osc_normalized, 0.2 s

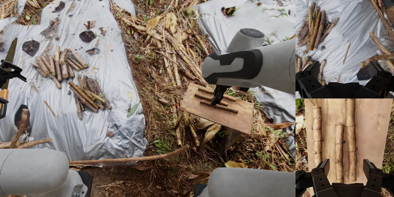R 402 -295 164, -5 2 -100, -96 29 5, 58. L 262 467 309, 21 -11 -97, -86 45 -24, 85. Camera -65 -34 833, 54 5 -84, 9 -100 0

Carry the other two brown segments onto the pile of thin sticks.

[-0.001, -0.009, -0.004, -0.003, 0.003, -0.004, -0.38, 0.000, 0.000, 0.000, 0.000, 0.000, 0.000, -1.00]
